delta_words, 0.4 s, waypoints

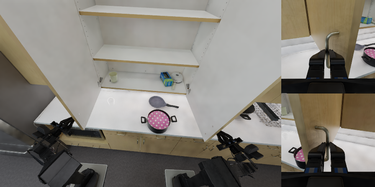R 516 653 328, -29 0 96, 96 -1 29, 8. L -434 652 403, 41 0 91, 91 0 -41, 8. Camera 1087, 2 71 71, 100 -3 0

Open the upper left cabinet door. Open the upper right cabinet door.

R right 3 down 5 away 1 tipleft 1 close 5 L left 3 down 7 away 2 tipnear 1 tipright 1 close 5
